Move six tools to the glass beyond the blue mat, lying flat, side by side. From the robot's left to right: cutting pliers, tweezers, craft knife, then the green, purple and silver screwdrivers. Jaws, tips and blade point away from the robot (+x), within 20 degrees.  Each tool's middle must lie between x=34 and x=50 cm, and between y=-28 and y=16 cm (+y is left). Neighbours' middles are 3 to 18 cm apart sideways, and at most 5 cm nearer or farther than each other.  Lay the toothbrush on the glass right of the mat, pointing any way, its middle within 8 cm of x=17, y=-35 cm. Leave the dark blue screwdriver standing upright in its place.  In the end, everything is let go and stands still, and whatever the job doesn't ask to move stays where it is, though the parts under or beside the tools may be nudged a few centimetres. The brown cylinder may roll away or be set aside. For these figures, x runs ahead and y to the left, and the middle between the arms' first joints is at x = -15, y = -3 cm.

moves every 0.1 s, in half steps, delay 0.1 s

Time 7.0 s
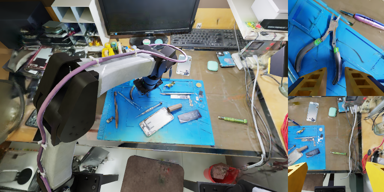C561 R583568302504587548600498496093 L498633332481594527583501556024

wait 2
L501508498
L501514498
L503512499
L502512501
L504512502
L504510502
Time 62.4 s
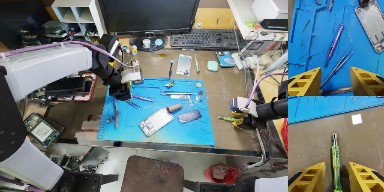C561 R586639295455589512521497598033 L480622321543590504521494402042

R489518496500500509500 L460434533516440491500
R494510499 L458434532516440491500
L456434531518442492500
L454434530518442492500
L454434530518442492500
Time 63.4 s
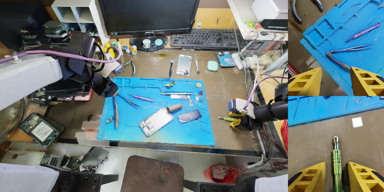C561 R585641295452587512521498598033 L462616323526592530579498439042

L449438527522440494500
L448438524522440494500
L450436525522444494500
L463440523522456494500
L468444521522462494500
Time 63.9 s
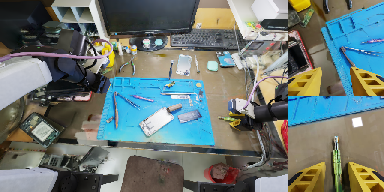C561 R585641295452587512521498598033 L454613324513592537594500467042

L472444519521466495500
L473444517521468495500
L474444515521470495500
L479444514521478495500
L479444514519478494500
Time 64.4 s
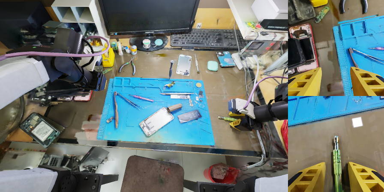C561 R585641295452587512521498598033 L450612325506591540598501482042

L479444514519478494500
L477444513519476494500
L482444513518482496500
L487444511518486496500
L492444511518492496500
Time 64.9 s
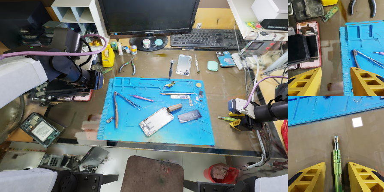C561 R585641295452587512521498598033 L448612325502592540600501491042

L493444512520494497500
L493444512521494495500
L495444513521494495500
L496448511518496496500
L498464512513498498500
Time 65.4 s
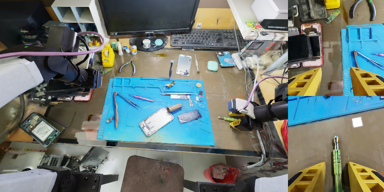C561 R585641295452587512521498598033 L447608325502589545600501494042

L500480512508500498500
L500490509
L502496505
L504496505
L504496505
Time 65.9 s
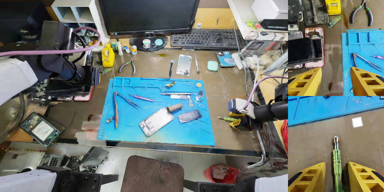C561 R585641295452587512521498598033 L447606326502588547600501495042

L504496505
L504496505
L504496505
L504496505
L503496504
L503498504
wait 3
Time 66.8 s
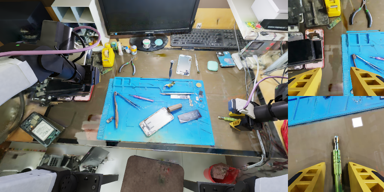C561 R585641295452587512521498598033 L447605327502588548600500495042

hold
R501502498500500500495
R501502498500500500495
R500502500500498500494
R502502501501498498494
R502502501499498497494
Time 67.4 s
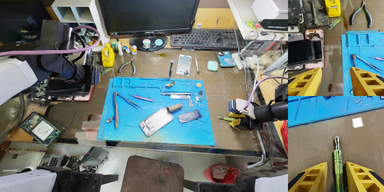C561 R584641295451586512522498598024 L447605327502588548600500495042

R504502502499498497494
R504502502499498497494
R506502501500500496494
R506502501500500496494
R506502501500500496494
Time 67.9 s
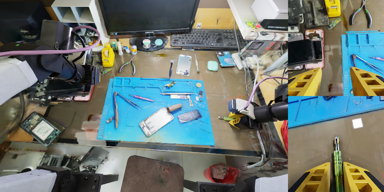C561 R584641295450586513522498598014 L447605327502588548600500495042

R506502501498498495495
R506502501498498495495
R509502500498500495495
R509502500498500495495
R509502500498500495495
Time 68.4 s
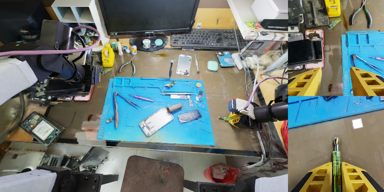C561 R584641295450586513522498598011 L447605327502588548600500495042

R508500502500500496507
R508500502
R506500501
R506502501
R507502499
R506500501
R506500501
R506500501
R506500501
R506500501
R505500503
R505500503
R505500503
R506478501
R506456501
R496438507
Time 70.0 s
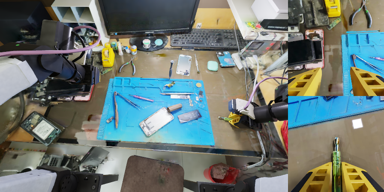C561 R585641295451587512521499598011 L447605327502588548600500495042

R482422513499502502500
R453410524500506512500
R428404532498512520500
R428414527499514522500
R420414529499518527500
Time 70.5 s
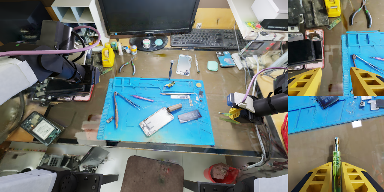C561 R581635299454588509520500598011 L447605327502588548600500495042

R415410536502520530500
R407404545503520531500
R424410536504518530500
R424410536506520531500
R420408538505522532500
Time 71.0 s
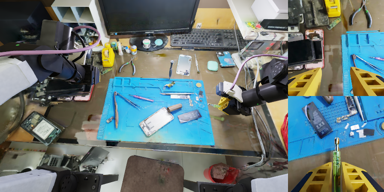C561 R570629305449585510526504596011 L447605327502588548600500495042

R410402549507522533500
R423408545509516530500
R425406550512518529500
R423406554513520530500
R415400561515522531500
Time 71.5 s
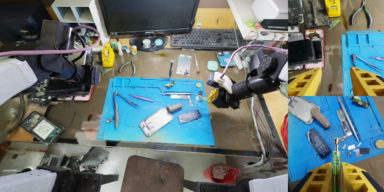C561 R558624311444582512535510593011 L447605327502588548600500495042

R427404551516516529500
R427400554516518529500
R425398559515520531500
R415394565517520532500
R424400552518514530500
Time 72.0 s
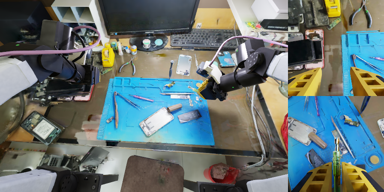C561 R546619318441579518544511589011 L447605327502588548600500495042

R427400554518514530500
R426398557518516530500
R415392568520518531500
R427402554519512528500
R430408558518516526500
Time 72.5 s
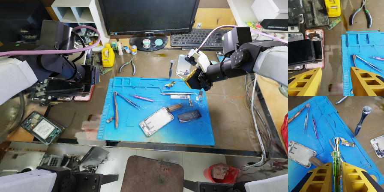C561 R533612327438574527551512585011 L447605327502588548600500495042

R432412563516518525500
R425410575517522523500
R436418563516514520500
R441430566516518518500
R443436571515522515500
